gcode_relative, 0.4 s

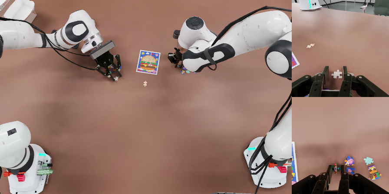R 449 -172 15, 0 6 -100, -14 -99 -6, 24. L 397 144 15, -71 -47 -52, -56 83 0, 33. Camera -187 17 1302, 34 -1 -94, -3 -100 0

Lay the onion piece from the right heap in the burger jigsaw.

T1 G91 G1 X0.0 Y0.0 Z0.0 A0.0 B0.0 C0.0 S23.9
T2 G91 G1 X0.0 Y0.1 Z0.6 A0.0 B0.0 C0.0 S32.9
